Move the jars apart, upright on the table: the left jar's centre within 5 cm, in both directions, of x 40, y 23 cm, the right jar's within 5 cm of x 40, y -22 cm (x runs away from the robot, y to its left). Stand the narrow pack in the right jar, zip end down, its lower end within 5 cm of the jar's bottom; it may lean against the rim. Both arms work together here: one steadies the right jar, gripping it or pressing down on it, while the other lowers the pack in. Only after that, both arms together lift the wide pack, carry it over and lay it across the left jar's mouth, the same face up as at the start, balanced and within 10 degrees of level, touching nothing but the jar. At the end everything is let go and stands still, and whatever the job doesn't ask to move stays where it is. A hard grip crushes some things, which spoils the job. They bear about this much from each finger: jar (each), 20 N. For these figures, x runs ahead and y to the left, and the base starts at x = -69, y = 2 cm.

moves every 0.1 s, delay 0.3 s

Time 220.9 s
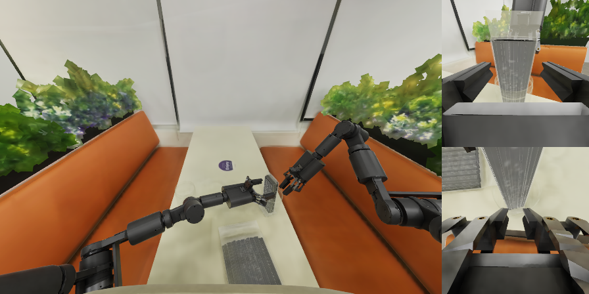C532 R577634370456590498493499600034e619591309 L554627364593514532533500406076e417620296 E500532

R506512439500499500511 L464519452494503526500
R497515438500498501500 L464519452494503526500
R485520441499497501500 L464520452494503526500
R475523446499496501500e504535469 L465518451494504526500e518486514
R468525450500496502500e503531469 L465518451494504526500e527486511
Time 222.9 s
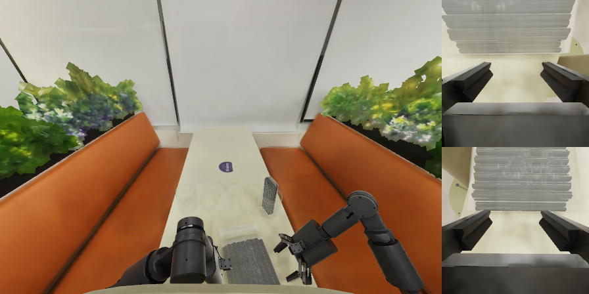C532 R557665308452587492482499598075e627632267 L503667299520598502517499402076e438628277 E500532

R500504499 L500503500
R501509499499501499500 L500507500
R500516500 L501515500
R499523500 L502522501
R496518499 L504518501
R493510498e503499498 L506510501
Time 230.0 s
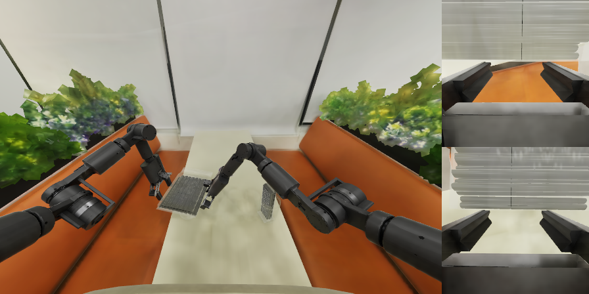C532 R483651369455588510522500598077e567586306 L435652380518598495478499403077e398581318 E500532

R517498494 L484497501
R515491486 L482490492
R511483478 L482482484
R508480475e520511501 L481479479
R508479474e520507503 L482478478
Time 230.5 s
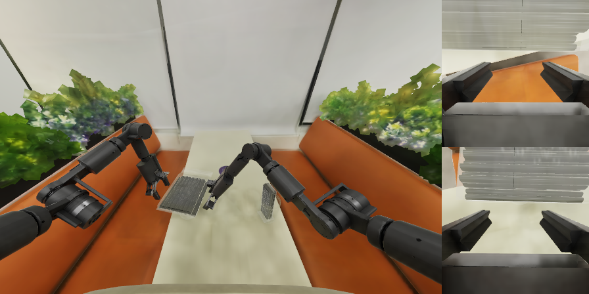C532 R488647364453588510522500597077e573592306 L429648378519598495477500403077e393582317 E500532

R507485482 L487485484e490510494
R504491490 L492491490e497507496
R502495496 L497496495
R502499499 L499499499
hold
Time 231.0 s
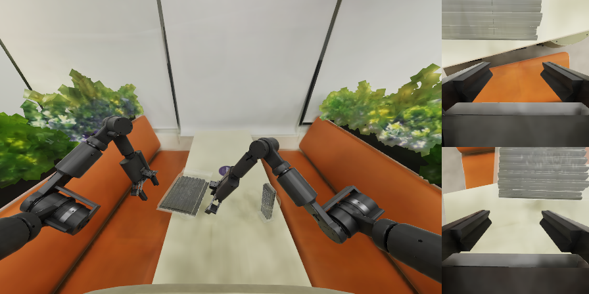C532 R491639354453588510522500598077e578596306 L423640370520598495477500403077e386586315 E500532

hold
hold
hold
hold
hold
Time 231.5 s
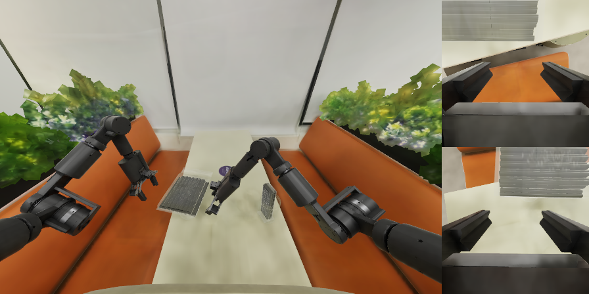C532 R491639354453588510522500598077e579596306 L422640370520598495477499403077e386586315 E500532

hold
hold
hold
hold
hold
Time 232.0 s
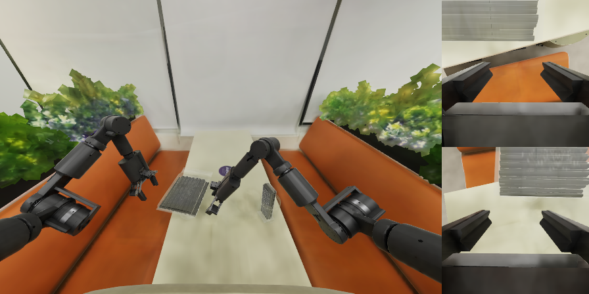C532 R491639354453588510522500598077e579597306 L422640370520598495477499403077e386586315 E500532

hold
hold
hold
hold
hold
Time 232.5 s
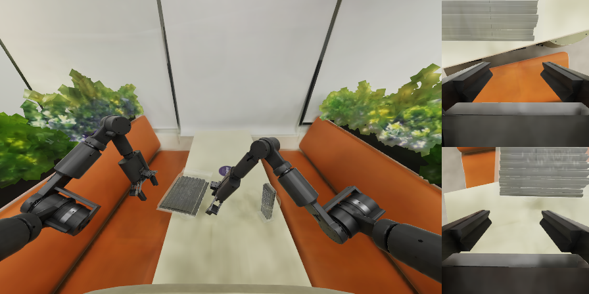C532 R491639354453588510522500598077e579597306 L422640370520598495477499403077e386586315 E500532

done
